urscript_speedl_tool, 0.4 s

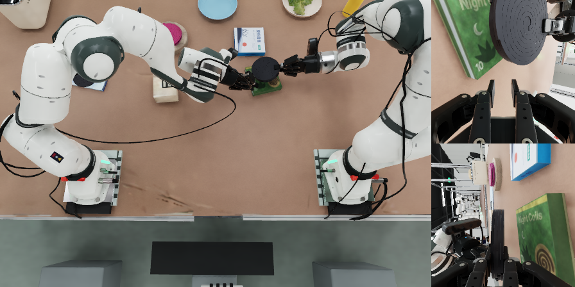R 264 1018 649, -97 22 1, 22 97 -2, 18. L 161 1031 569, 83 56 -3, 56 -83 -3, 27. Camera 1121, 0 96 29, 100 0 0

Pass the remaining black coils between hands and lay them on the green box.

speedl(in_tool([0.000, 0.016, 0.006, 0.00, 0.00, 0.00]), a=5) # right
rq_move(255) # right
speedl(in_tool([-0.002, -0.022, 0.032, 0.00, 0.00, 0.01]), a=5) # left
rq_move(178) # left
